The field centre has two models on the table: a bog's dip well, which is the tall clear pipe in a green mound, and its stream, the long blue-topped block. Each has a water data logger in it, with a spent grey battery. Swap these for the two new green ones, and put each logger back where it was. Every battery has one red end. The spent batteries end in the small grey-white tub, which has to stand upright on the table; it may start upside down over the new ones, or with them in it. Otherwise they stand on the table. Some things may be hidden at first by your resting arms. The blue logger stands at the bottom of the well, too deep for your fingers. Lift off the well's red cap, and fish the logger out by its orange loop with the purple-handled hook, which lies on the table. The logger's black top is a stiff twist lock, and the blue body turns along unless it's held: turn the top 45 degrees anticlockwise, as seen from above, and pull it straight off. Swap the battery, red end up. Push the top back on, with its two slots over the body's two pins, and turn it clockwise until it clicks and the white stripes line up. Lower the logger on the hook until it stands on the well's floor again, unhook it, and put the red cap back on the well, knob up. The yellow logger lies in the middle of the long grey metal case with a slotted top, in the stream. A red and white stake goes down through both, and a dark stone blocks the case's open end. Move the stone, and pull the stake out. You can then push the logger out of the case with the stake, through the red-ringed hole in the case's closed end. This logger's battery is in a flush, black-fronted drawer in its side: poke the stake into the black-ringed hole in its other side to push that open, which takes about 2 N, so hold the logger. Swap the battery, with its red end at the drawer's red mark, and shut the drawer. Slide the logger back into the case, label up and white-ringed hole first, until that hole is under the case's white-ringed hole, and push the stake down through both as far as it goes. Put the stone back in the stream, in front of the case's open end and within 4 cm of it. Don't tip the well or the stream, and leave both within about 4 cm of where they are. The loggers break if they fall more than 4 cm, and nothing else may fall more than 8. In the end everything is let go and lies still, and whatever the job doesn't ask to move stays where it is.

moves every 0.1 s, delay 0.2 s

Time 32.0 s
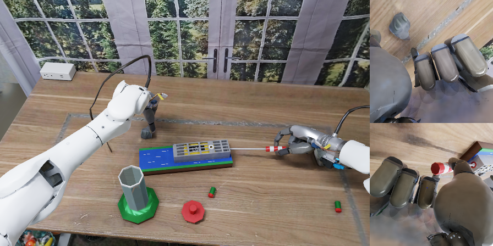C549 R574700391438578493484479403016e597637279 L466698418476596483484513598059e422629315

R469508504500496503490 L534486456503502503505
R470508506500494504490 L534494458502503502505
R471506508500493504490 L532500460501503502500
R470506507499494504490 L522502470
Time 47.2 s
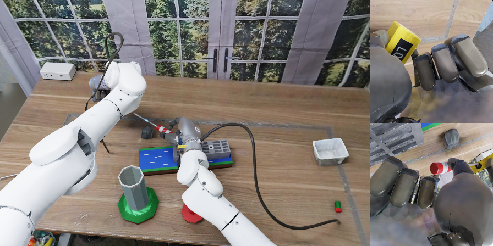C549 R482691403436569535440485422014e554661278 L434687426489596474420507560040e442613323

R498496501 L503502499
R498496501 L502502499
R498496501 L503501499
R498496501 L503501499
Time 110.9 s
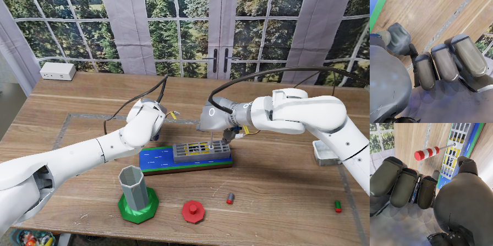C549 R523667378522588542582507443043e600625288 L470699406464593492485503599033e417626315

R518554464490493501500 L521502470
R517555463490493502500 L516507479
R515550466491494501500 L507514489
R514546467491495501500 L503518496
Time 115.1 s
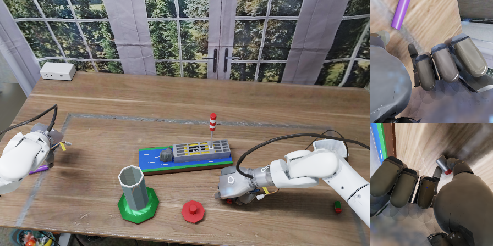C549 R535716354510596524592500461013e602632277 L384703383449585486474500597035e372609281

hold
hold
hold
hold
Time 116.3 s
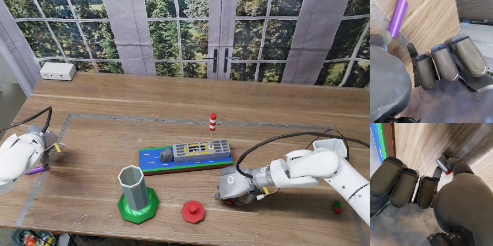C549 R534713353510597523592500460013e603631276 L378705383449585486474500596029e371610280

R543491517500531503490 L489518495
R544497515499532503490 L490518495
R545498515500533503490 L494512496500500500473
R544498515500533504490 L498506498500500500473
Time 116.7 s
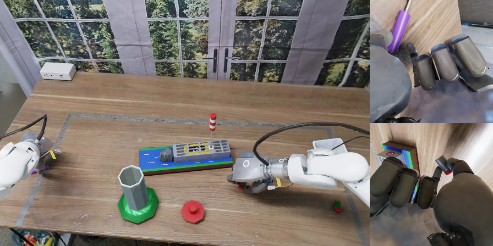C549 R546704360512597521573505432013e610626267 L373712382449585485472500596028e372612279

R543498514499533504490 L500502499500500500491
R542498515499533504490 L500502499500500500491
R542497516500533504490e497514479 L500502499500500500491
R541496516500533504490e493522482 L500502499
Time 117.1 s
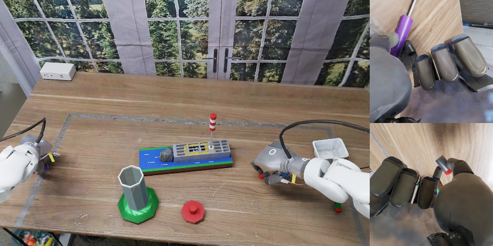C549 R563702368515598514532509406013e613623257 L372714381449585485472500596012e372613279

R539495516500533505490 L500502498
R539493518501533505490 L500501498
R538493519501533505490 L501501498
R537492521501533505490
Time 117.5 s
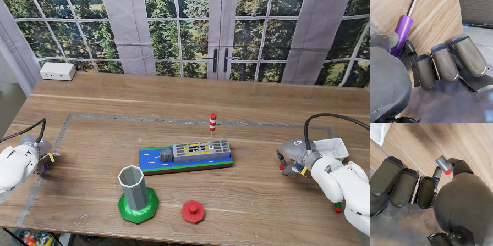C549 R581701375515599507485509402013e610630252 L371714381449585486472499596012e372613279

R536492522501533506490
R537493522501533506490
R537493523501533505490
R536492524501533505490
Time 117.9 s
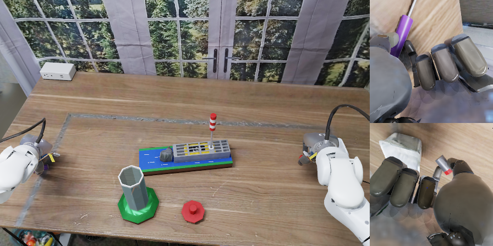C549 R596699381511599502445508417013e605639256 L371714381449585486472499596012e372613279

R536494524501532505490
R537495524501533505490
R532496521501528504490
R526496519501523504490
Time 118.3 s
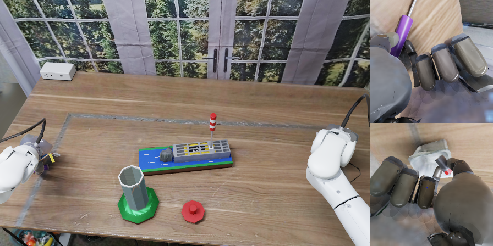C549 R614698389504600499410503457013e594643275 L372714381449585486472499596012e372613279

R514497511500512502490
R505497504500504501490
hold
hold
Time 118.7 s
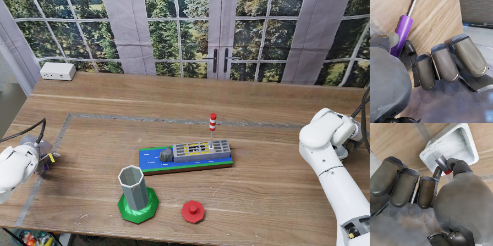C549 R623697395500600500402500481013e586640290 L372714381449585486472499596012e372613279

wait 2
R501510500500502500490 L500501500500500500514
R502520501500504500490 L500501500500500500513
R500525500 L500501500500500500510
R500524500 L499498503
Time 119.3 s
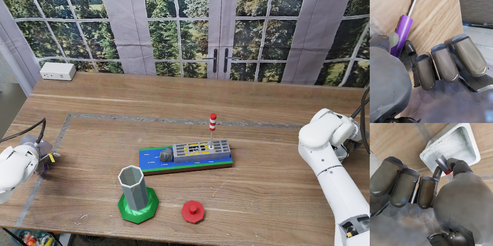C549 R623698395500600500402500482013e585641291 L372714381449585486472499596012e372613279

R501522500 L499496506
R500524498 L499498506
R500514498500501500517 L500499504501500500480
R500506498500501500517 L500499503500500500480
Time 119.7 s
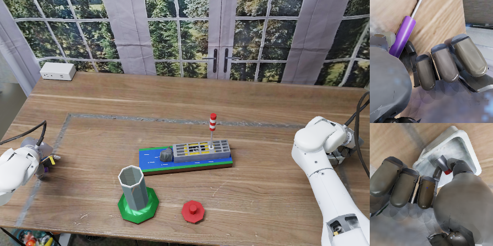C549 R623708396500600500401500485013e580643292 L372716380449584485472501596019e372613279

R501501500500500500512 L499499502500500500487
L499498502501500500487
L499498501501499500487
L499498501
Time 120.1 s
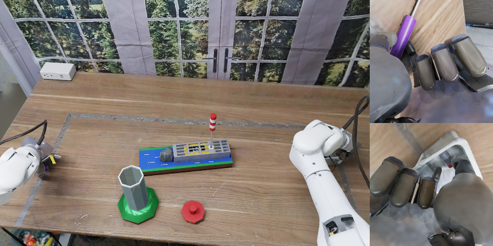C549 R623710395500600500401500485024e578644293 L372716380449584485473501596016e372614280

hold
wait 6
R500487500 L500488500
R500474500 L501476500
R496465500501499500500 L508458505503497496490
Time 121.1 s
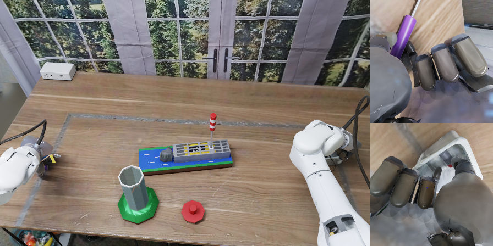C549 R623710395499600500401499485024e579643292 L372715380449585485472500596016e372613279

R490465500501497500500 L516448509506495492490
R475478496502493501500 L525442513509492489490
R462490491503490503500 L531440513510489486490
R447500483503486506500e508520465 L535440513510489485490
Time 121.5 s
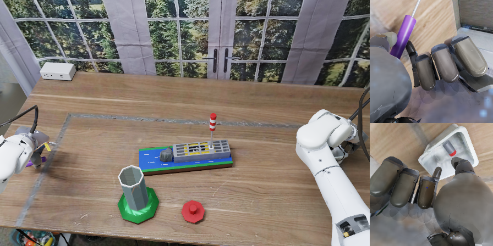C549 R621698394498600501401499483024e584642290 L376700381457589485465499594016e369607276

R440501479503484507500e505522461 L535440514511490485490
R436501478504483507500 L535440513511490485490
R435500478504483507500 L534440511510491484490
R435499477504483507500 L535438509509493483490
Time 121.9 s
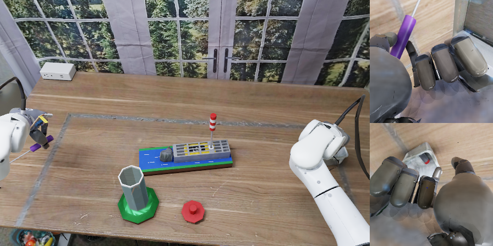C549 R600695389491599505407493464024e588647278 L389678384480597491450498586016e368601274

R436499478504483507500 L533437508509494484490
R435499478504482507500 L533436507509495483490
R435499478504483507500 L533437506508496482490
R436498478504483507500 L535440500509498482490
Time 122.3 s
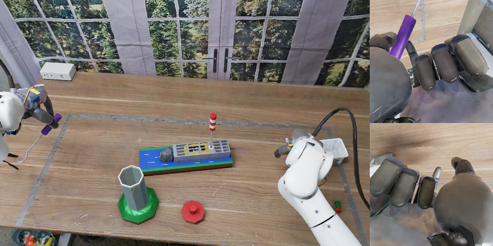C549 R577695383481598507417488445024e588652267 L402659386502600498441503581016e367596273

R435499478503483507500 L539444494511499481490e499503484
R435499478503483507500 L545461481511503480490e500515467
R434498478504483507500 L554471468512505476490e501547461
R433499477504483508500 L568474454515508472490e504579451
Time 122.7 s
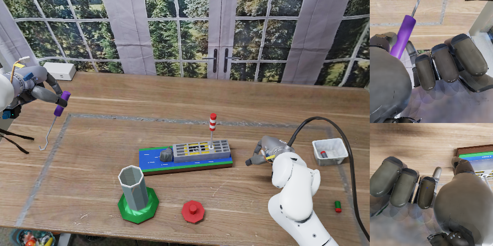C549 R548693375469595507437485424024e586657256 L417637385528596509440511579016e367593271

R434500477503483508500 L578474441518511467490e510601439
R434500477503483507500 L575476429521511465490e518614418
R434498478504483507500 L562478423523509464490e528614398
R437498479503484507500 L547482424523507467490e535599386
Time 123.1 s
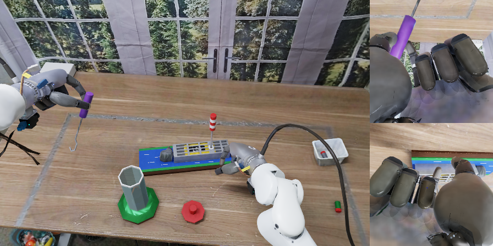C549 R523692368459591504459485410024e582660251 L438632378547588513452512587016e368608264

R443499481502485506500 L537488429521506472490e540575384
R456500486502488504500 L525496444516504479490e536545405
R467499491502491503500 L520504462508503487490
R483499495501496502500 L509507484502501494490
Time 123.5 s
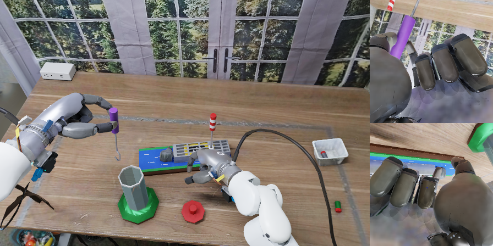C549 R499692360451587498480487403024e579661250 L458625357575561524468502595016e376635240

R493499498 L504503495
R498499500
R498500499
R498500499
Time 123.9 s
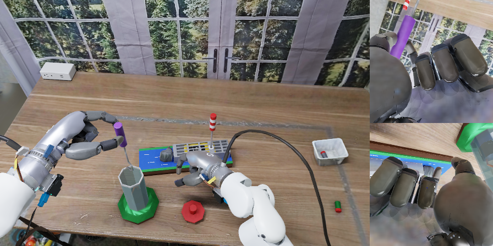C549 R493691359449586497486488402024e578662250 L461626350580554525470501595016e381639226

Re503498502
Re503498502
hold
hold
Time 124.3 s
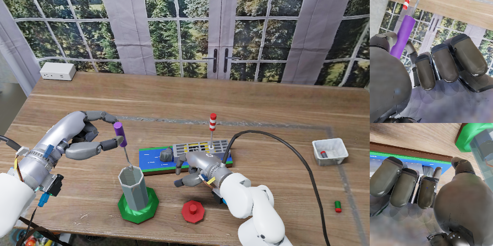C549 R493692359449586497486488402024e578662250 L461626350580554525470501595016e381639226

hold
L501512499499499501490
L503524498498497501490
L505534496497497500490
L507537495497498500490
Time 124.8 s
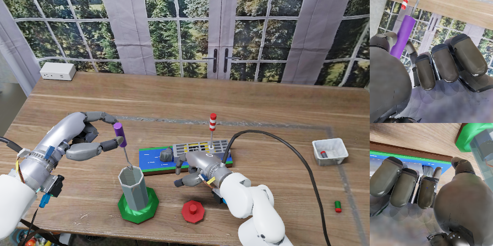C549 R493691359449586497486488402024e578662251 L461628350580554527468500595016e381639225

L507536495
L507534495
L504530496
L503528497
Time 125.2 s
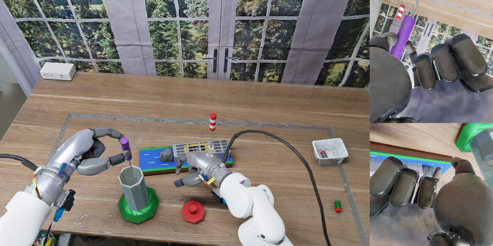C549 R493691359449586497486488402024e578662251 L463639350579555529465501594016e382639221

L502524498
L502523499
L500518500
L498514500
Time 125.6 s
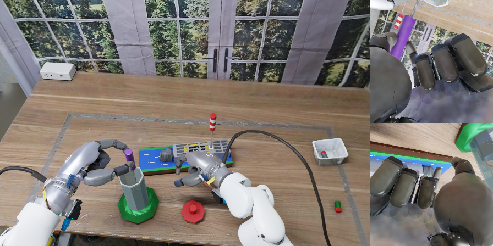C549 R493691359449586497486488402024e579662251 L464650349579555528465502594016e383639219

L494506502
L491503504
L492498504
L494494503
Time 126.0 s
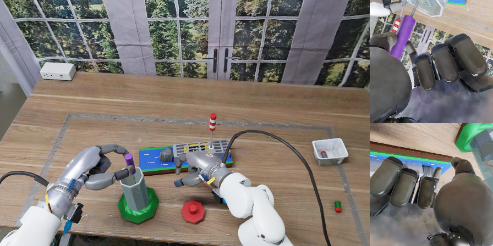C549 R493691359449586497486488402024e579662251 L463655349579555528465503594016e383639219

L497489502
L499486501
L500484500
L500483500
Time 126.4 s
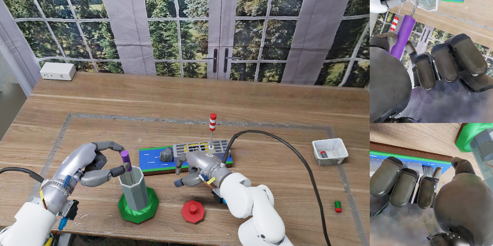C549 R493691359449586497486488402024e579662251 L461653350579555527465503594016e383638219

L500488501
L500493501
L500497500
L500498500
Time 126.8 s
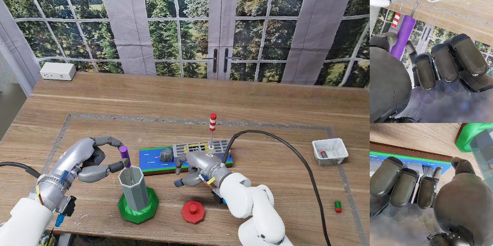C549 R493691359449586497486488402024e579662251 L461648350579555528465503594016e382638220

hold
hold
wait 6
R513499503500499499500 L500487500500502500490
R526498506499499498500 L500475501500504500490
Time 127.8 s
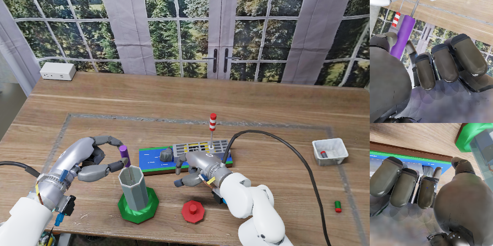C549 R493691359449586497486488402024e579661251 L461648350579555528465503594016e382638220

R548497512499499496500 L499464502501505501490
R559498514499499495500 L499462502501505501490
R571498517499499493500 L499459502502505501490
R573497516498499493500 L499459503502505501490
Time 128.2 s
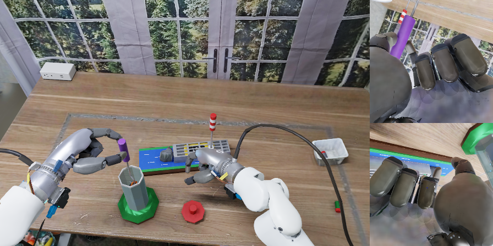C549 R504690360451587494489487402024e585658251 L461639350581555522471505596016e381637223

R575496518498499493500 L498460503502505501490
R574496517498499493500 L498460503502505501490
R574496518499499493500 L498460503502505501490
R574494518499499493500 L498460503502505501490
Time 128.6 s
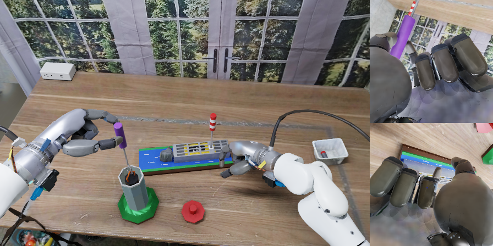C549 R530689365459591489491484402024e597649253 L461624350582555515479505598016e378637230

R573495517498498494500e521471514 L497460503502505501490
R573494518498498494500e518471517 L497460504502505501490
R569495517499499493500 L497463504502504500490
R562495515499499494500 L497467504502504500490
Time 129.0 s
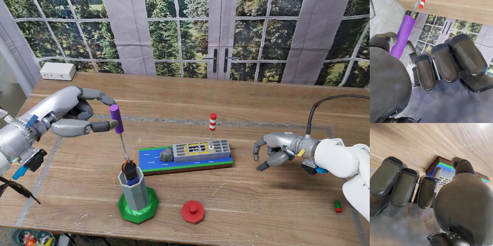C549 R558688370467593485494482402024e605639257 L462610349583555508488505599016e375634239

R547496511499499496500 L497481503
R536497509499500497500 L497492503
R518499504 L499499501
R506500501
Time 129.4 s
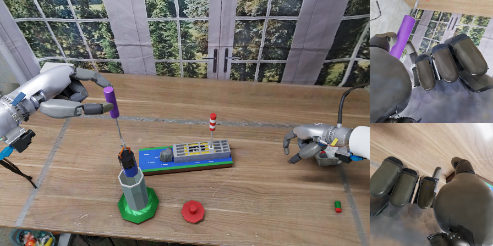C549 R580686375474595483495481402024e608632263 L461600350583555505492503600016e373630246

hold
hold
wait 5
L512495502500502500490
L525491503500504500490
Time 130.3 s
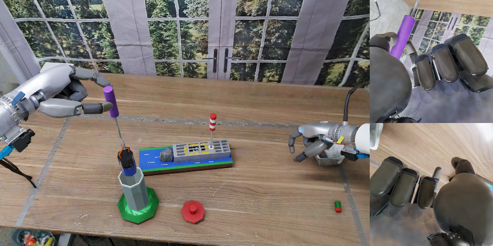C549 R583686376475595483494481402024e608631264 L461600350583555505492503600016e372630247

L538492505500507501490
L546496506501508501490
L548504506501509501490
L548511505500509501490
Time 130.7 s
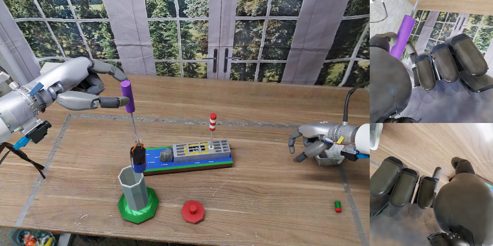C549 R583686376475595483494481402024e608631264 L472597351584555500499503600016e370623255

L545520506499508501490
L544524505499508501490e511508540
L544526505499509500490e519525541
L547523502499509499490
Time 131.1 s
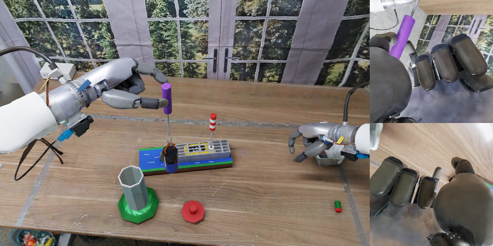C549 R583686375475595483494481402024e608631264 L488600353583555492509502600016e369614267

L547524502499509499490
L546525502499509499490
L546526502499509499490
L546525502499509500490
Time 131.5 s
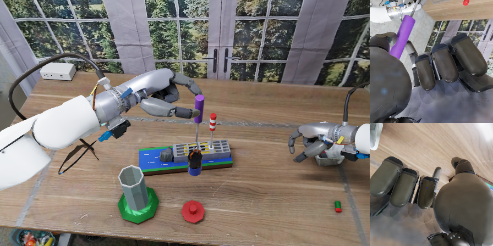C549 R583686375475595483494481402024e608631264 L507611356581556482520502598016e379625284

L546525502499509500490
L546525502499509499490
L546526502499509499490
L545527502499509500490
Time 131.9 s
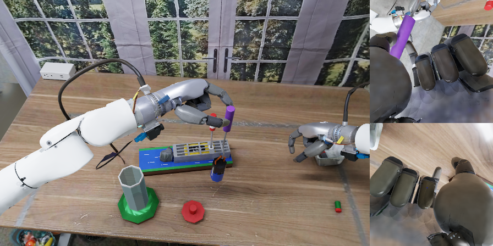C549 R583686375475595483494481402024e608631264 L522620357579556474530502595016e390632293

L545526503499508500490
L545525503499508500490
L545526503499508500490
L545526503499508500490
